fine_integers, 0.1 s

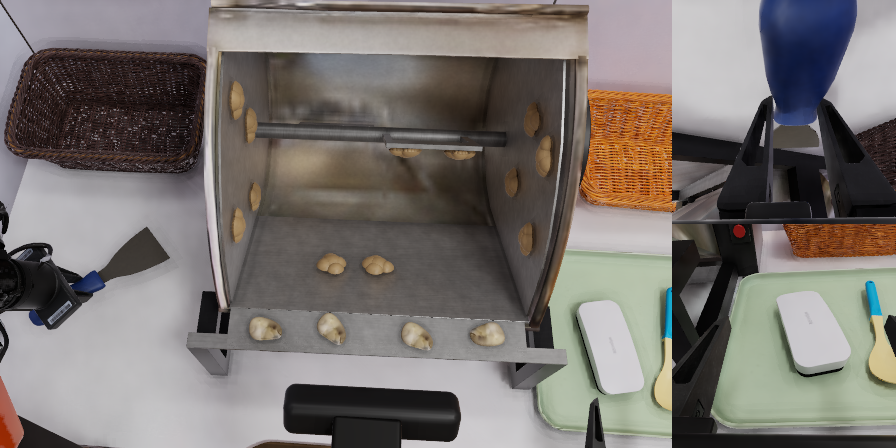R 128 -334 106, 100 -2 -6, -2 -100 -3, 94. L 252 397 59, 31 -20 -93, 72 69 9, 27. Camera -13 20 874, 43 3 -90, 7 -100 0
12804,-33428,10624,-22783,536,-21552,9380,25178,39726,5860,11119,25304,-873,2669

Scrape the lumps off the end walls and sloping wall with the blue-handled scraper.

12804,-33428,10624,-22783,536,-21552,9380,23560,38160,12070,13911,23120,2196,0
